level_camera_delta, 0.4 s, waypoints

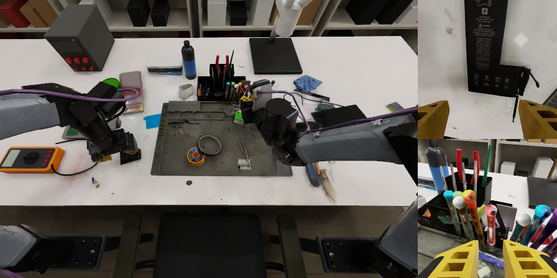R 127 447 387, -26 21 94, 96 -6 27, 19. L -286 495 207, -2 100 -3, 94 3 33, 62. Camera 542, -1 89 46, 100 1 0

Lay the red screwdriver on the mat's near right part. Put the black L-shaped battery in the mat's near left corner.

R499494517504501500499 L486514535502500499501
